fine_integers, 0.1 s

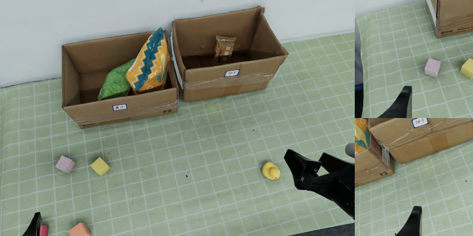R 230 -261 279, 78 14 -61, -11 -93 -36, 77. L 209 286 268, 80 -4 -60, -14 -98 -11, 89. Camera 135 4 755, 41 -7 -91, -16 -99 0
23023,-26111,27936,-25632,3772,-12069,7732,20905,28613,26796,-27636,2689,-13840,8877

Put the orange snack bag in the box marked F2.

20898,-27649,27154,-26070,3378,-12888,7750,20909,28618,26822,-27639,2686,-13844,9006
